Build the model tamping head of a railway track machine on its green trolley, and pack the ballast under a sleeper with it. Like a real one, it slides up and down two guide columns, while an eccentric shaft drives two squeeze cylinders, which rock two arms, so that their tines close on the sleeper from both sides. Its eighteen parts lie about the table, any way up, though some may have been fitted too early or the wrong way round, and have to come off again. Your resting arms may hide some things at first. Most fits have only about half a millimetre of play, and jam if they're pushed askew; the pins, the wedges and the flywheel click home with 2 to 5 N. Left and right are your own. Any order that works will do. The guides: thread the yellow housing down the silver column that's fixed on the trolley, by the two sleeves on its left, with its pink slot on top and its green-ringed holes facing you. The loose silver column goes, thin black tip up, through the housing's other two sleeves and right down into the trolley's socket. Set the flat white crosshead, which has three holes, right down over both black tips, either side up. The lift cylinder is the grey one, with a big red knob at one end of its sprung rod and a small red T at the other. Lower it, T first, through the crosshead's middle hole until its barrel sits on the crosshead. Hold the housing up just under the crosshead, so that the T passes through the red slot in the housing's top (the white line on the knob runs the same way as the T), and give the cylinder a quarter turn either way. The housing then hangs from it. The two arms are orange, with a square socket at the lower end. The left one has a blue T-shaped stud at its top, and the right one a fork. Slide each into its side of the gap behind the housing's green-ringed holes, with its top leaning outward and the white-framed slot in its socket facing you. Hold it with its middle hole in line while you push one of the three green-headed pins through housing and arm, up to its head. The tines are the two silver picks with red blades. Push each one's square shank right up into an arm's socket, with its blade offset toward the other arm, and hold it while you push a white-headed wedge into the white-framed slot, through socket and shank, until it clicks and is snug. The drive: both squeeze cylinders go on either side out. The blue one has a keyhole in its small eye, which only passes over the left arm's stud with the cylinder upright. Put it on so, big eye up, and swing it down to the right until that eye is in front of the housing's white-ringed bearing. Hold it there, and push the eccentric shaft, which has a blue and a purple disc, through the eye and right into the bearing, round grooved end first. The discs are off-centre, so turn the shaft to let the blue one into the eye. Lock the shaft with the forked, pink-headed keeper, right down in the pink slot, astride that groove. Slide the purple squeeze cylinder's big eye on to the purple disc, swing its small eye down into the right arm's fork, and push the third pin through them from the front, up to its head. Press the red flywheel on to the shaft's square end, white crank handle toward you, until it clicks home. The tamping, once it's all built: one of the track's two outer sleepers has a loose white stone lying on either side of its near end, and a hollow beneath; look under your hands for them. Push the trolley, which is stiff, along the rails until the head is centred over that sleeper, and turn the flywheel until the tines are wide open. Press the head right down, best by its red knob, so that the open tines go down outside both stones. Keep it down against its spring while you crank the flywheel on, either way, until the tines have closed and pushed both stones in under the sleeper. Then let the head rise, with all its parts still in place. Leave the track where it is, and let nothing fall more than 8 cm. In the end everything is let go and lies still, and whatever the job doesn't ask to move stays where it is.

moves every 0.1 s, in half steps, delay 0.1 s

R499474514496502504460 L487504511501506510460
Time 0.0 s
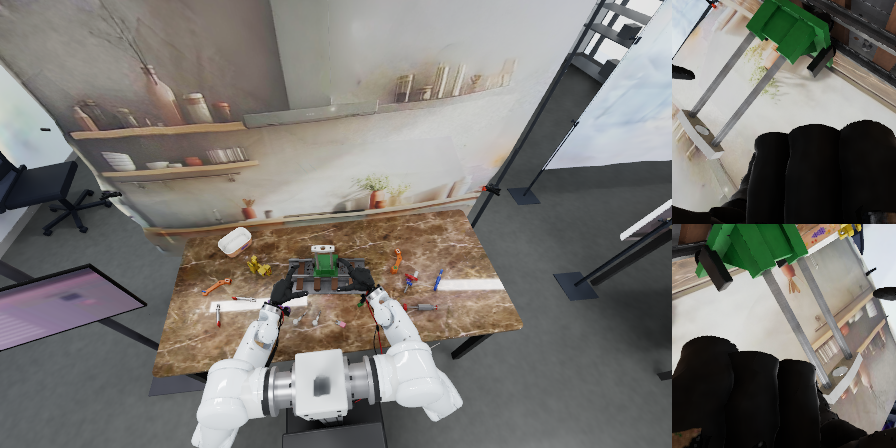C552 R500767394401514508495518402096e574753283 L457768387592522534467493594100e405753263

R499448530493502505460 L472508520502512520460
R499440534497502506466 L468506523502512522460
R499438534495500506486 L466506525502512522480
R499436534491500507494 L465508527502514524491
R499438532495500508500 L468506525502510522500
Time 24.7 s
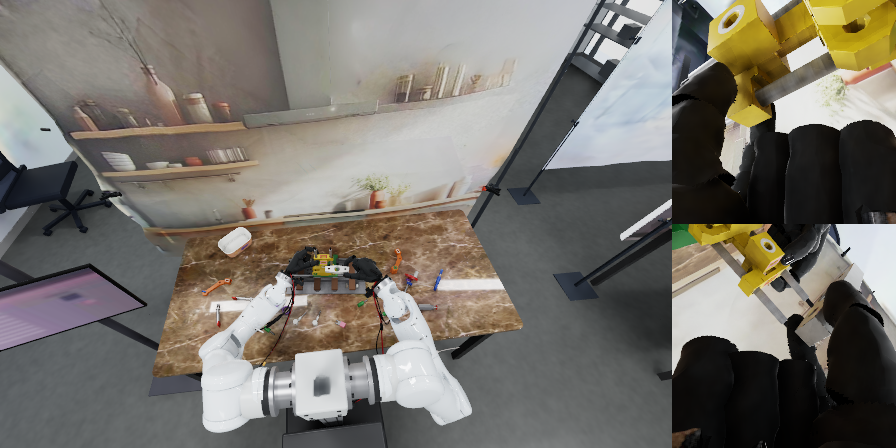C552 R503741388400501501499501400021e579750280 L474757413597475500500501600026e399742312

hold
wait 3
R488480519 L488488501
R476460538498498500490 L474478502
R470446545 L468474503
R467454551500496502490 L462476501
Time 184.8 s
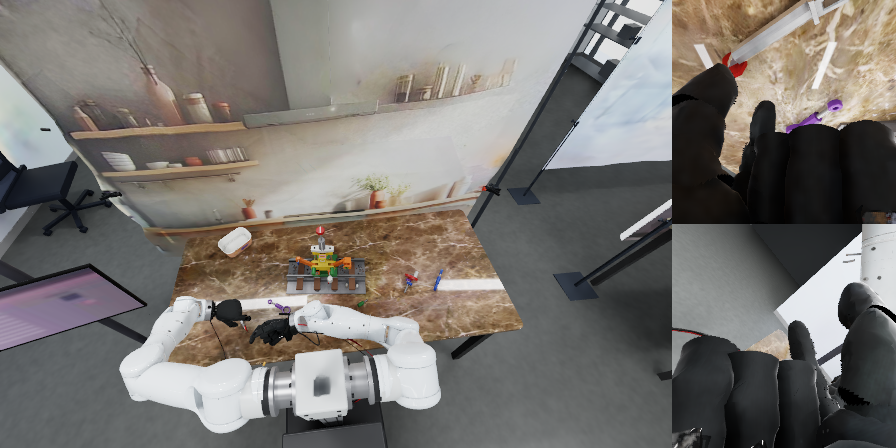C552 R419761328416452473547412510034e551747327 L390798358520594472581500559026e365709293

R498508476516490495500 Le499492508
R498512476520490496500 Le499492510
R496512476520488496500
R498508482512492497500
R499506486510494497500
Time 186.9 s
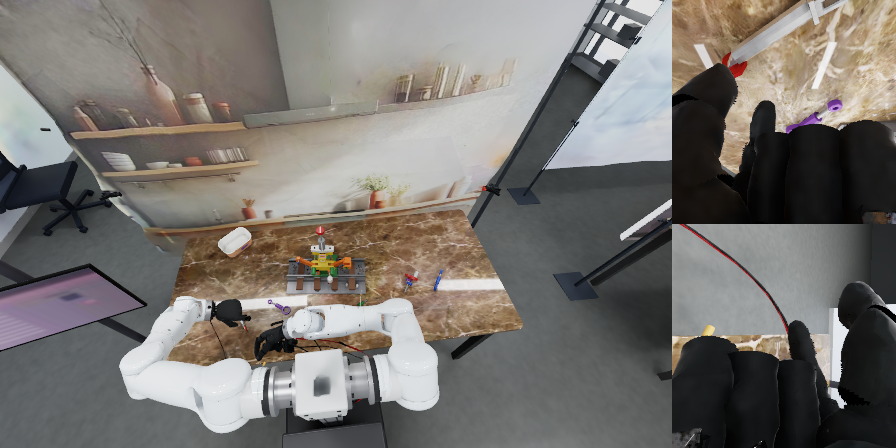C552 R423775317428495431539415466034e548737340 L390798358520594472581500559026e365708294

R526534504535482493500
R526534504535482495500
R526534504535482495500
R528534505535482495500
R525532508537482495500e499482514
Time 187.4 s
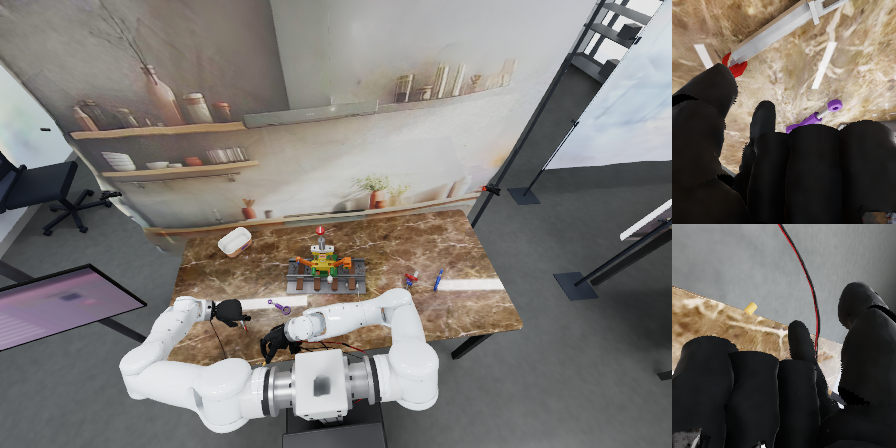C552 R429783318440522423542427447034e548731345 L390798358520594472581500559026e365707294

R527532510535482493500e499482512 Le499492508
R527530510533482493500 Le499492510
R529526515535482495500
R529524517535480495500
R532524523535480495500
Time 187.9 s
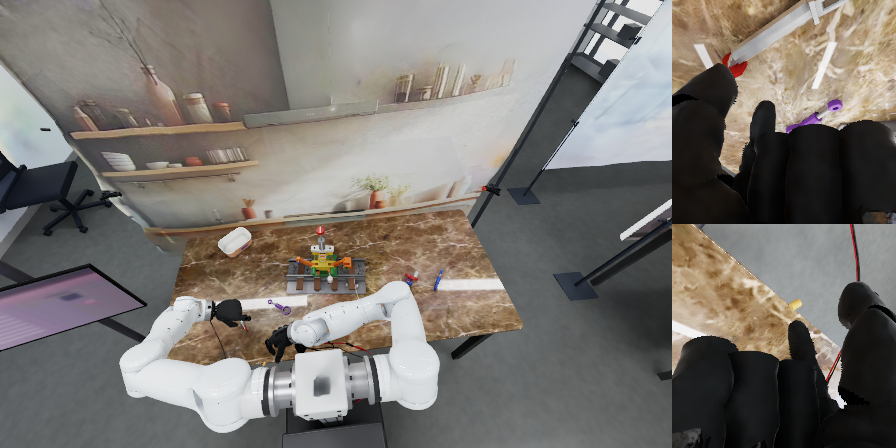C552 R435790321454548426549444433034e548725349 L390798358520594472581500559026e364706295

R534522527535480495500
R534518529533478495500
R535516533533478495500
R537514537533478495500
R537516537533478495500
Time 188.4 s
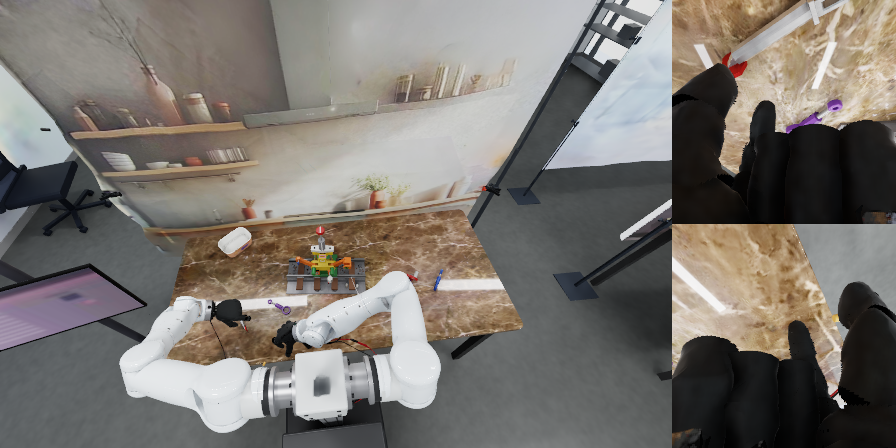C552 R443795329469571437561464429034e547716354 L390798358520594472581500559026e364706295

R537514539535478495500
R537514537533478495500e507472509
R537512537533478495500e507472507
R539512538531480495500
R541508540531478495500
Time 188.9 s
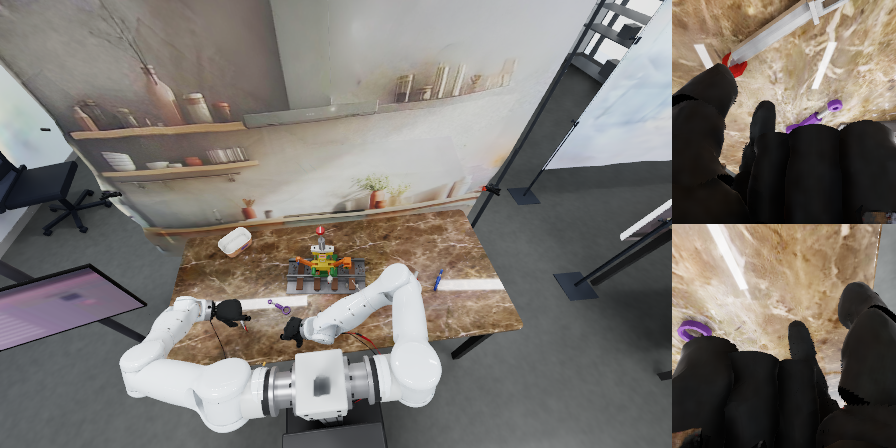C552 R452798338483588456573482435034e548707357 L390798358520594472581500559026e364706295

R542506542533476495500
R542502544531476493500
R544500544531476493500 Le501492508
R540496542529478493500 Le501492510
R537498535523482494500
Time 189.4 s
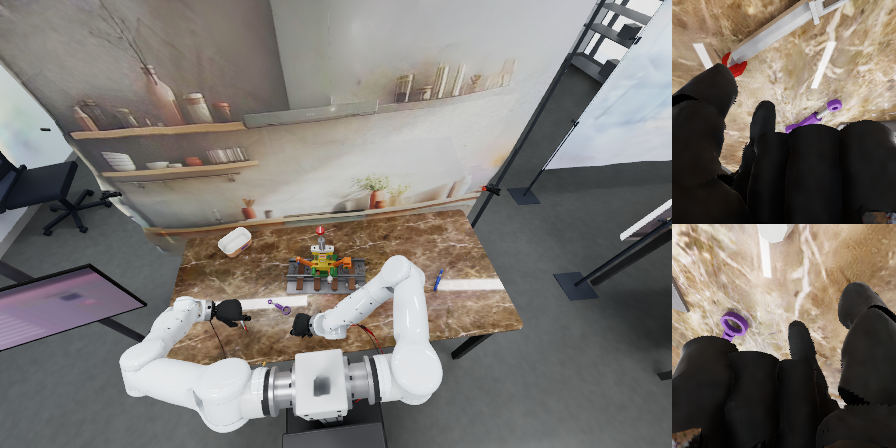C552 R461798349493598480586495449034e549697359 L390798358520594473581500559026e364706295

R528496529518484496500
R519498516510492497500
R515498513506494497500
R513498515508492497500
R515498517510492497500
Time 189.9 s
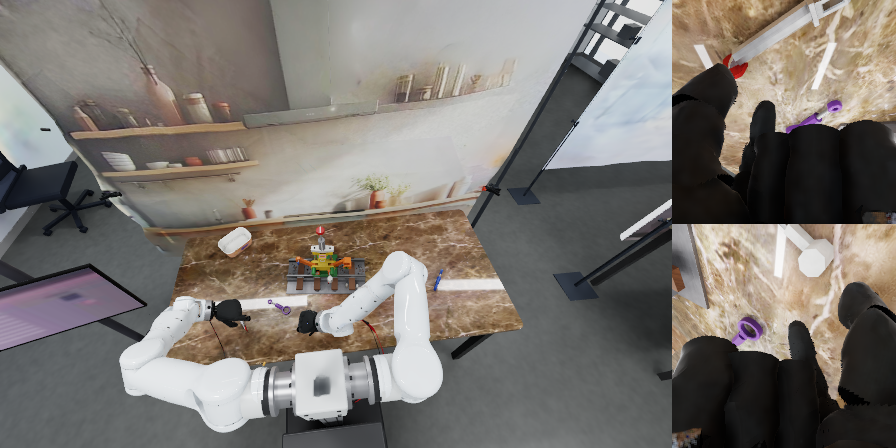C552 R466797354498600492590498457034e549692359 L390798358519594472581501559026e364705296

R513500513508494497500
R511498511506494499500
R511498511508492499500e508496499
R513498511508494499500
R509500507
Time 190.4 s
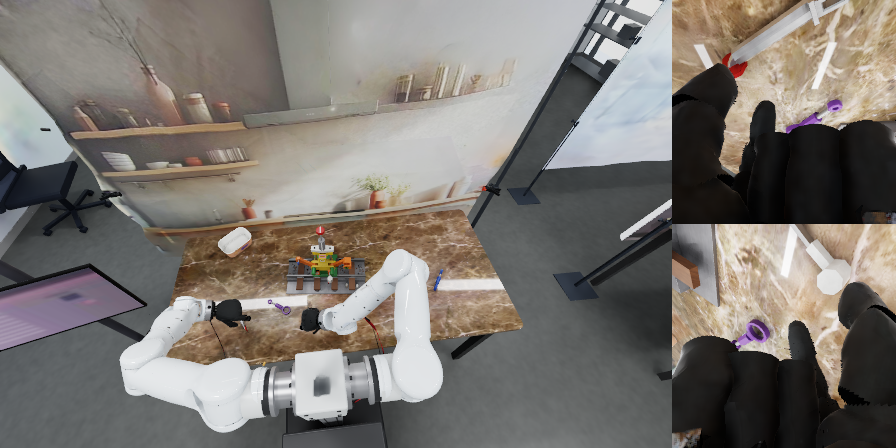C552 R469797357500600499593500464034e550689359 L390798358520594472581500559026e364705296

R504500504
hold
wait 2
R500520504 L502520498
R500536504 L504536496
R500540500500500498500 L505540492
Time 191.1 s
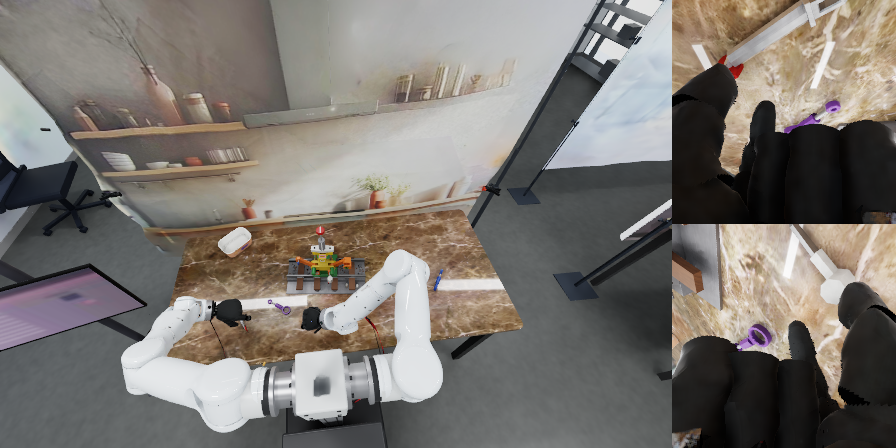C552 R469799359500600501593500464034e550690359 L390800358520594473581500559026e365706297

R498532498 L501534492
R498526500 L501528492498502500500
R498524498 L501526492
R500520498 L501522494
R498514496 L501516494
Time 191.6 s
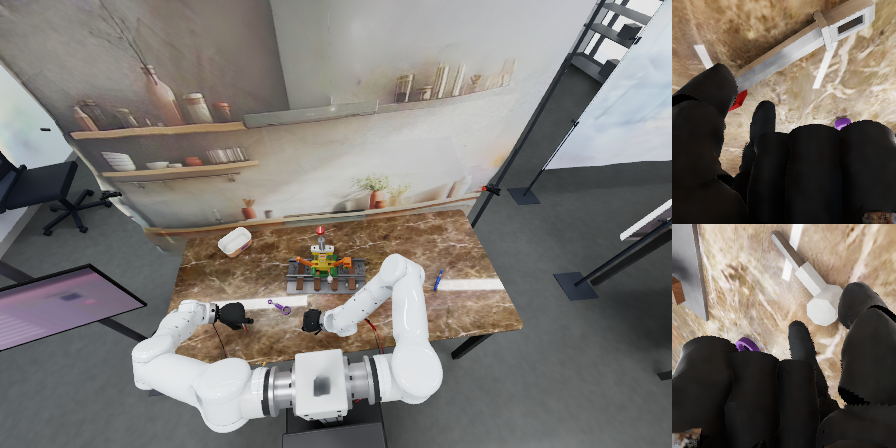C552 R469805359501600501593500464034e547696359 L391806357520594473581500558026e367710300

R498512498 L501514492
R498514498 L501516494
R500518498 L501518492
R500514496 L501514494
R500508496 L501508494
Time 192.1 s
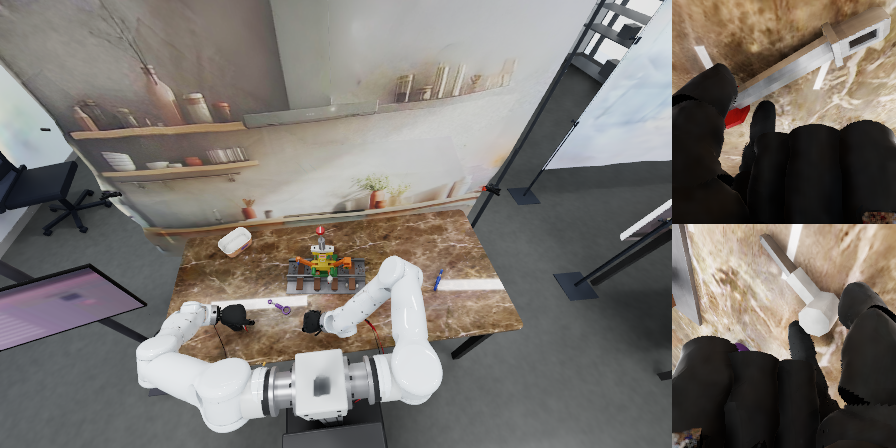C552 R469809359501600501593500464034e547698359 L391810357520594472582500558026e368712301

R498502498 L500504496
L498502496
L498502496
L498502496
L498502496
L498502496
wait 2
R500502498498502498465 L500502498500500500472
R500502496498502498465 L500502498500500500472
R498500498500500500485 L500502500500500500493
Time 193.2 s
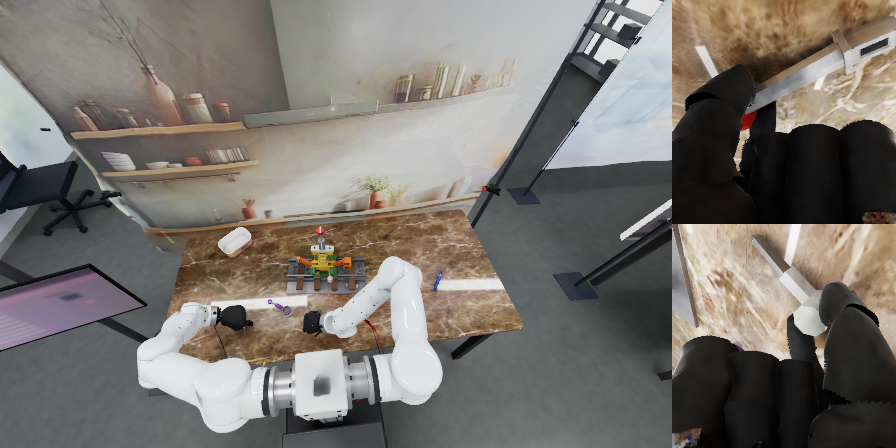C552 R469809359501600500593499463018e546699359 L391810356520594472582500558010e368712301

R498500498500500500485 L500502500498500500493
R500500498500500500485 L500502500498500500493
hold
hold
hold
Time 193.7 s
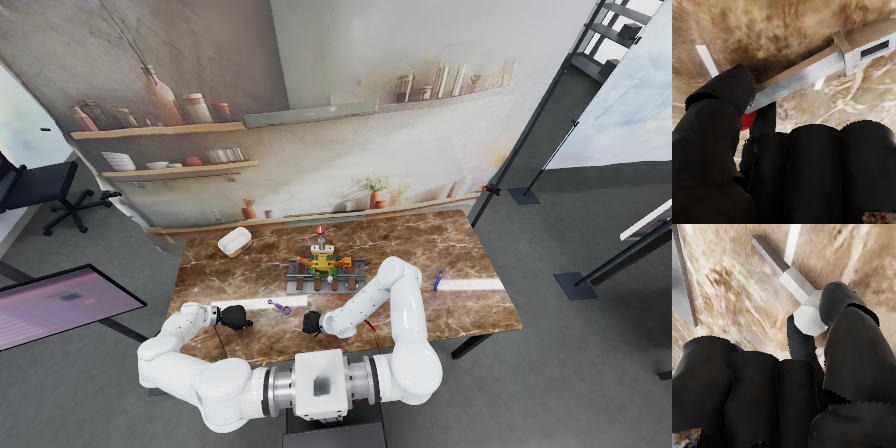C552 R469809359501600500593499463018e547697359 L391810356520594472581500558010e368712300

R506460503 L512466505508502503493
R511418507500498500490 L525432512514502503493
R522410524502492502490 L540438526524504502493
R531428533502490500490 L549468531528506505493
R539446534500490498490 L552488525524506504493
R533444535500488500490e551448487 L550490525524506502493
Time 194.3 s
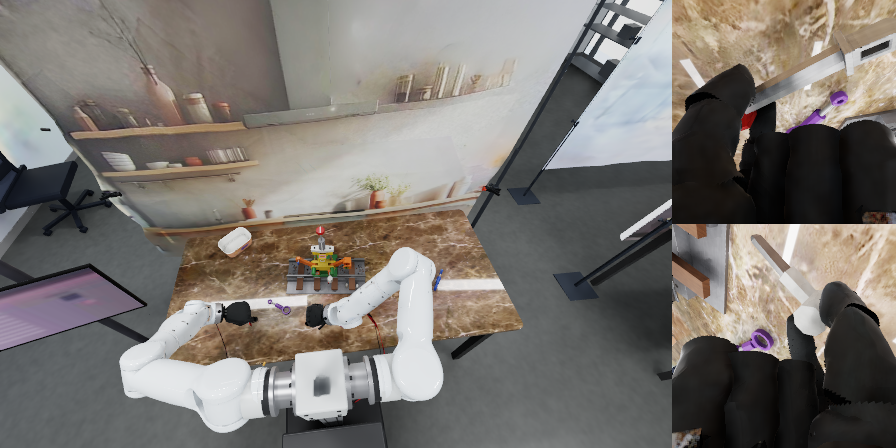C552 R474794362501600500595498468018e554685358 L398802360514598485583496555010e364706294

R530440541502486500490e550450482 L550492525526506504493
R524440542502488500490 L546494520524506504493
R510440545502484500490 L548492520524506504493
R504440549502480500490 L548494524526506506493
R499442552504482500490 L546492522524506504493
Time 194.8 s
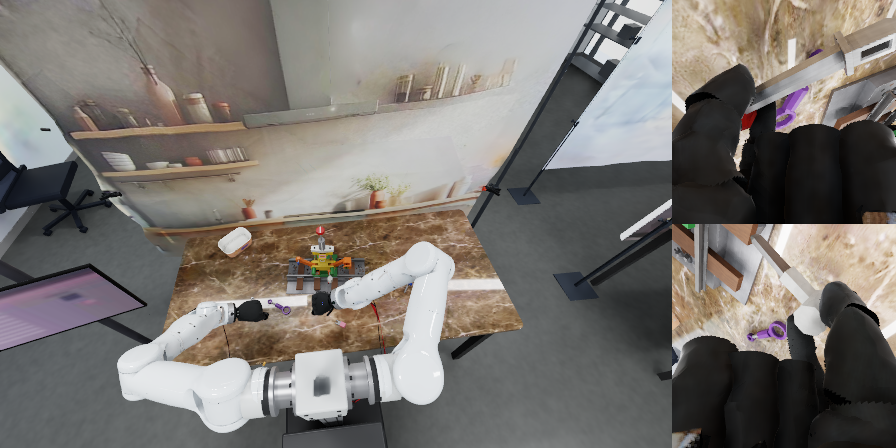C552 R480781370502600499598498482018e563673355 L410802366509599506587489549010e364706293

R479450552504484500490 L548494522524506504493
R459456551502482500490 L552494525526506504493
R452462546502482500490 L552494521524506504493
R471476530502490500490 L556494525528508505493
R491490513e500504502 L566492530534508507493
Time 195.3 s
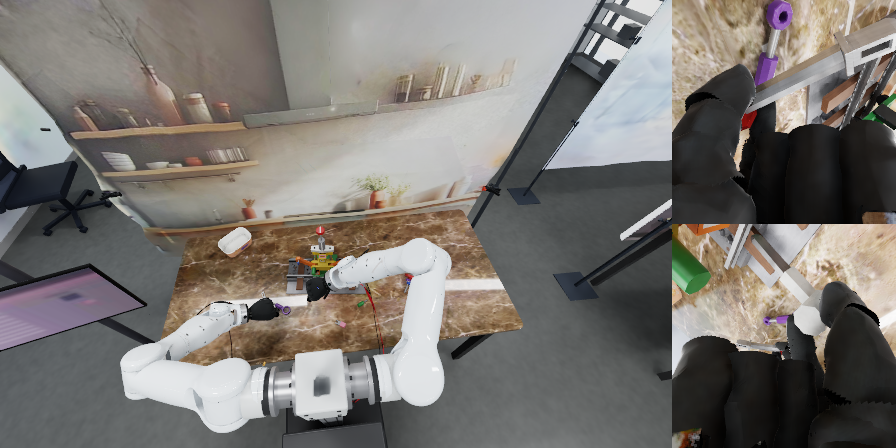C552 R473771380502600500600498497018e559668355 L421801372504596528590484541010e365707294

R500498504e508506501 L549494518520506502493
L549496514520506502493
L554498527530506507493
L549498514520506504493e511524507
L549496516520506504493e513528507
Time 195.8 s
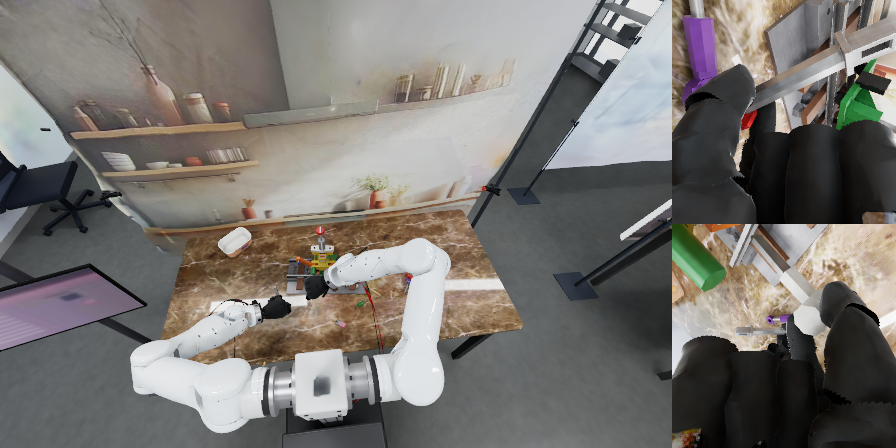C552 R472770381502600500600498498018e559668355 L434800378502587549593480532010e367712297

L554494529530506507493
L548494520520506502493
L547496518520506502493
L554496529532506507493
L547498516520504504493
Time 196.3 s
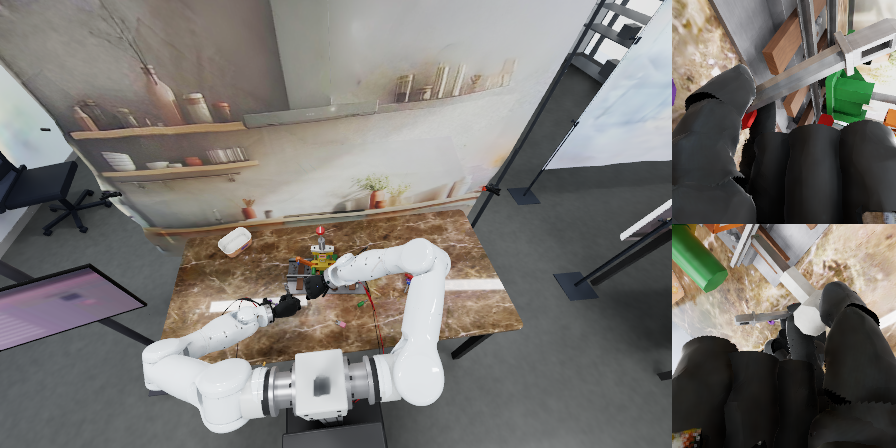C552 R472770381502600500600498498018e559668355 L445799383500574567595480522010e370718301

L547498516520506504493
L554496529530506507493
L545498518520506502493
L543500518520506504493
L552498529529506509493
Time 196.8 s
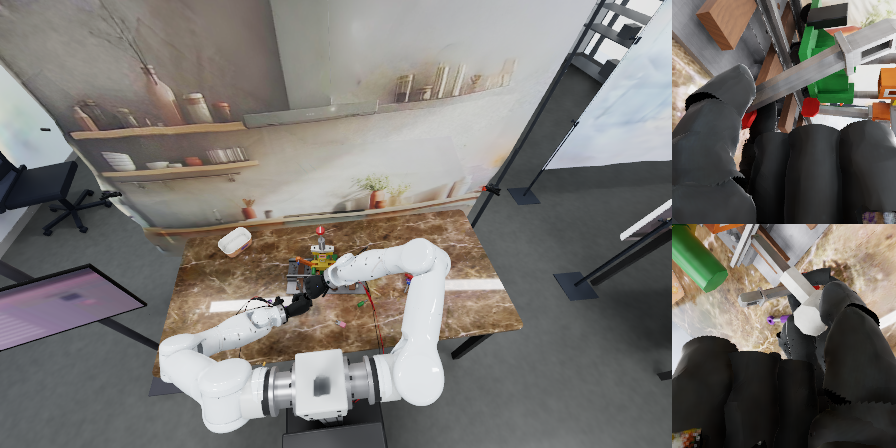C552 R472770381502600500600498498018e559668355 L456799389501559581597480513010e377724306

L547498518520504504493
L539500516516504501494
L538500522522504504494
L544498520522506504494
L525500510512504503494
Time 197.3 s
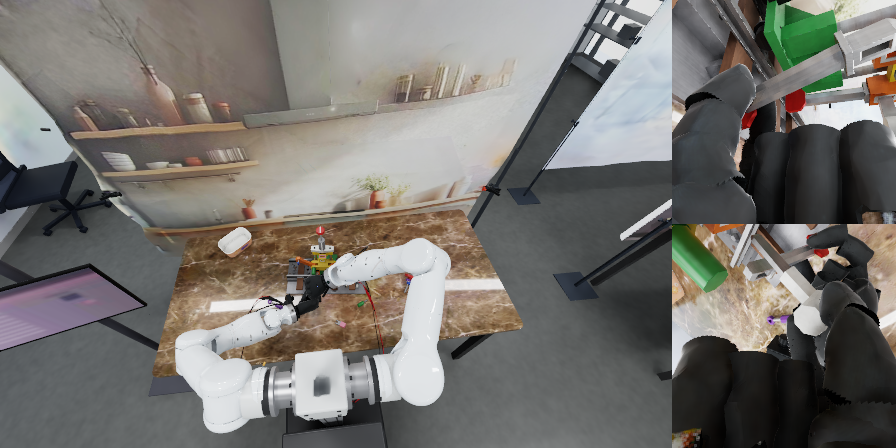C552 R472770381502600500600498498018e559668355 L467798394503541591598483505010e384730311

L517500510510502503494
L521498512512502503494
L523498510510502501494
L517498508508502501494
L513500507508500501494
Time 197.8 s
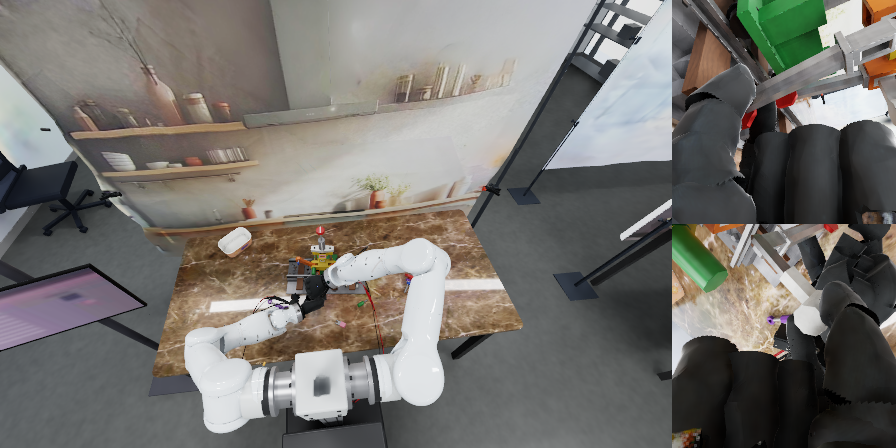C552 R472770381502600500600498498018e559668355 L472798396504532595599486501010e388733314

L513500507508500501494e514514499
L515500507506502501494
L513496509506502501494
L509494509
L503496506
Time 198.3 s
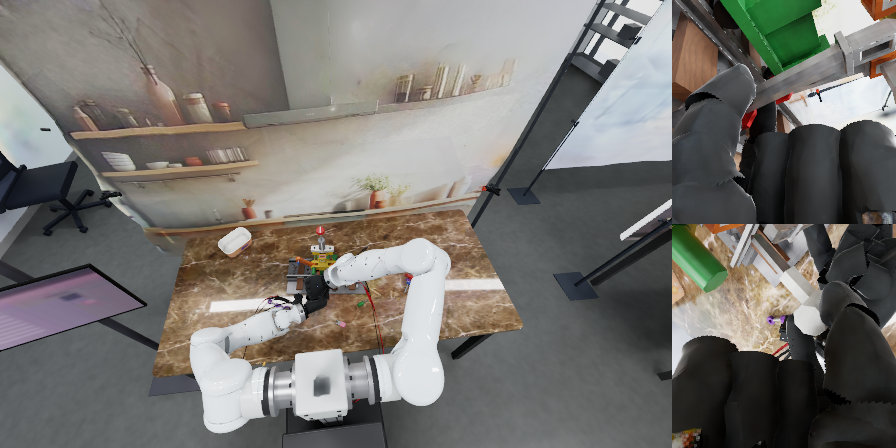C552 R472770381502600500600498498018e559668355 L476798397505527596599487498010e391735314

L500496504
L500494504
L500494504
L500496504
L500496504
L500496504
L500494504
L500494504
L500496504
L500496504
L500496504
L500496502
L500496502
L500496502
L500496502
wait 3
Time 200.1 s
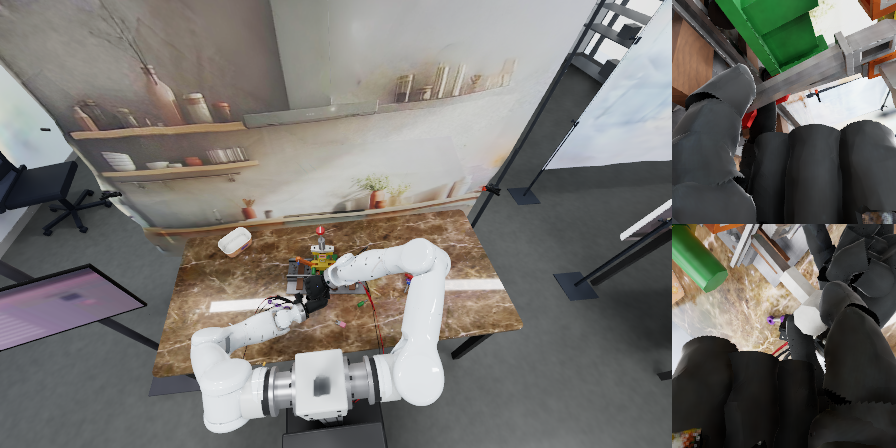C552 R472770381502600500600498498018e559668355 L476798398505526596599487498010e392735315

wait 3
L499504506
L499506510498498500494
L501506510
L503506510496500498494
L501506512
L501504512496500500494
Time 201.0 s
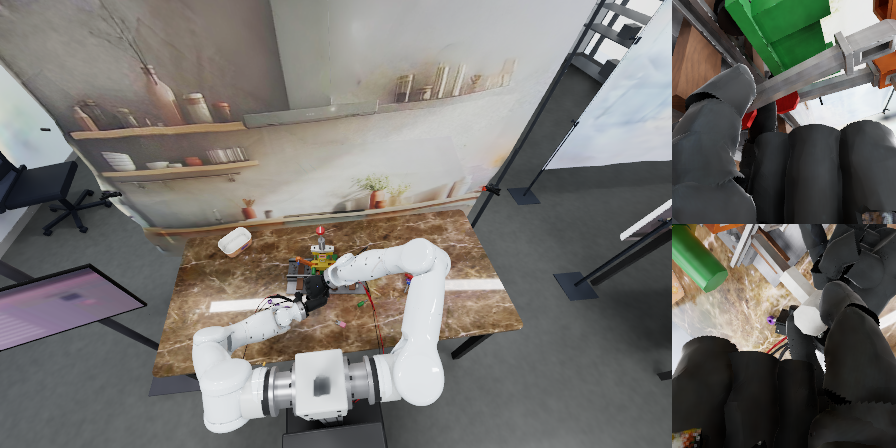C552 R472770381502600500600498498018e559668355 L475799400504528596599486500010e393735315

L503502512
L503500514
L501500512
L501500512
L503500512
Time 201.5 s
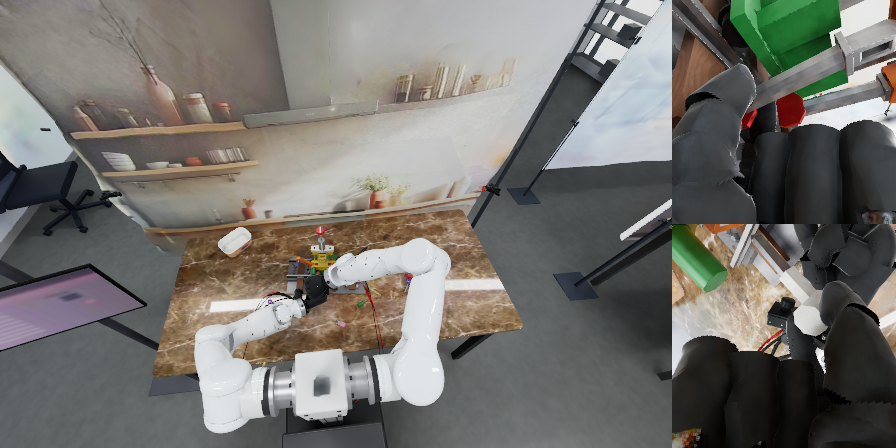C552 R472770381502600500600498498018e559668355 L475800403504530595599486500010e394735317

L503500512
L501500506
hold
hold
hold
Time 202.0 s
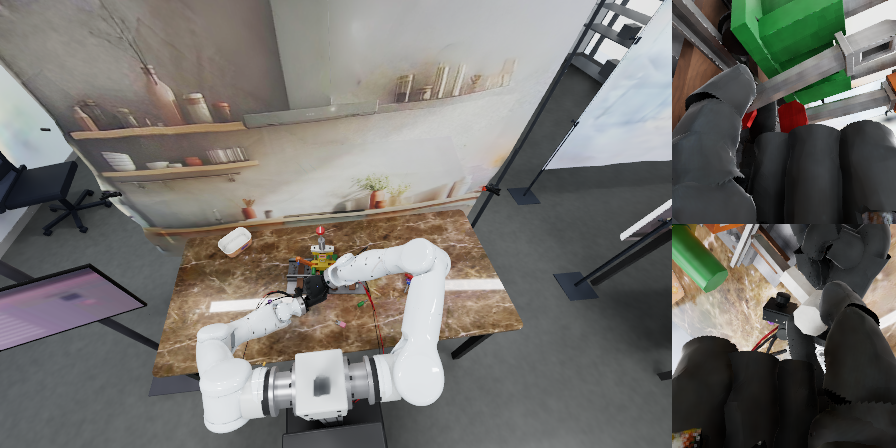C552 R472770381502600500600498498018e559668355 L475800405504530595599486500010e395735318

L500496500500500504494
L496490500499500510494
L496490498501500508494
L492494497501502508494
L490494499501502514494
L492494499501500512494
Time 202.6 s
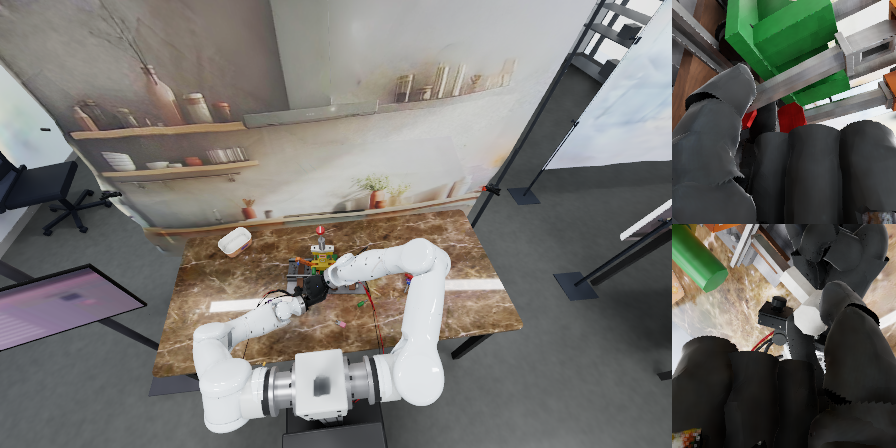C552 R472770381502600500600498498018e559668355 L474798405502530595600494500010e393733318

L498488500
L502484500
L502486500
L502484500
L502484500
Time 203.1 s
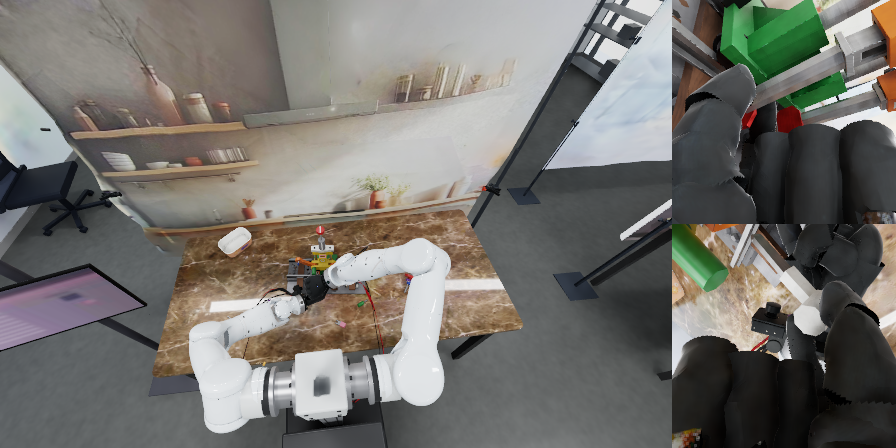C552 R472770381502600500600498498018e559668355 L473797405500530595600498500010e391731318

L502484502
L500500500500500500494
L500500500
hold
hold
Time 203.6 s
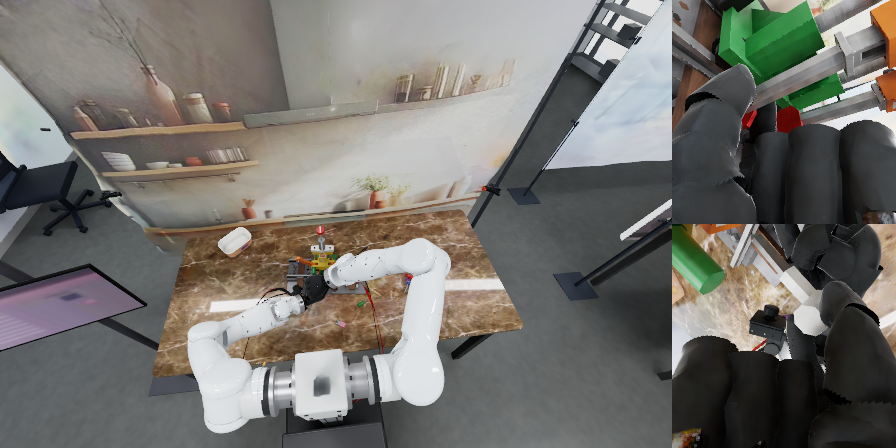C552 R472770381502600500600498498018e559668355 L472796405500531595600498501010e390731318

hold
L502496500
L504496502502502498494
L504496502
L502498502
hold
hold
L504498500
L504498500
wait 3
L502492500
L502486500
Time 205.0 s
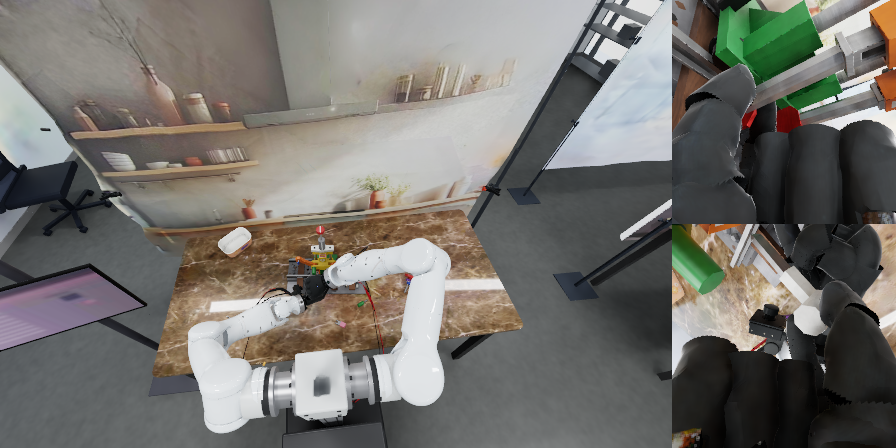C552 R472770381502600500600498498018e559668355 L473796405501530595600497500010e390731318

L500484502
L500482504
L500484504
L502484504
L502486504
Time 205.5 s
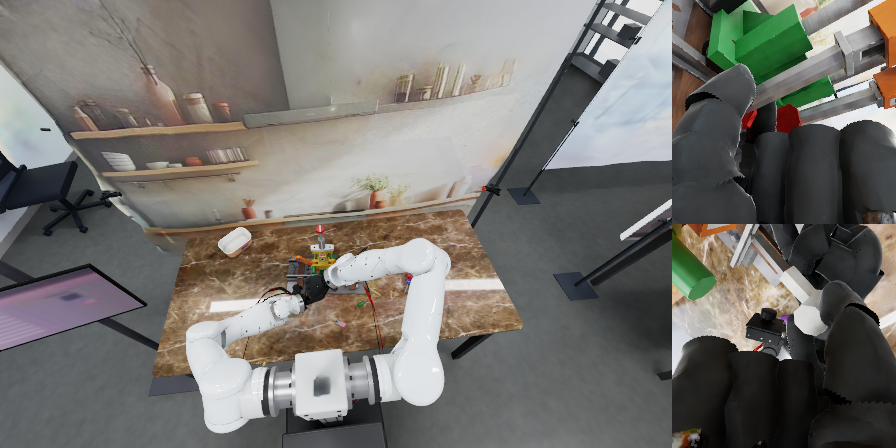C552 R472770381502600500600498498018e559668355 L473794404501530595600498500010e389730317

L502488504
L500490504
L500492504
L500492504
L500492504
L500492504
L500492504
L500494504
L500496504
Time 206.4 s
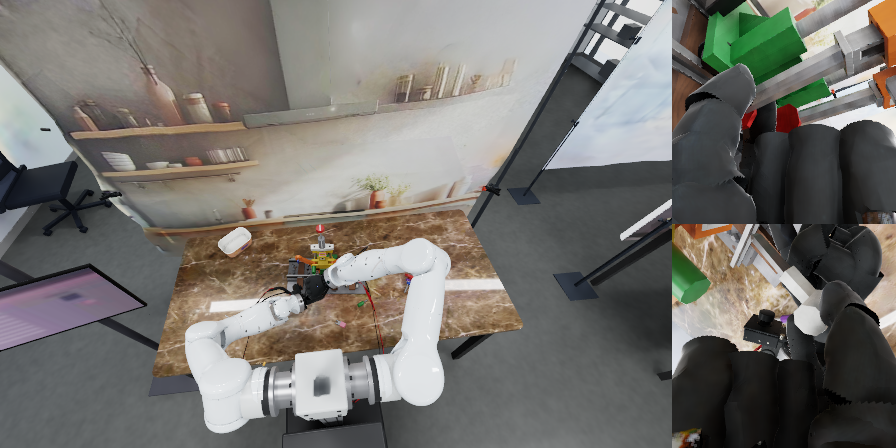C552 R472770381502600500600498498018e559668355 L473793405501530595600498500010e389730317

L500498502
hold
L500498500498500500494
L500498498496500500494
L500498502502500500494
L499498508508500501494
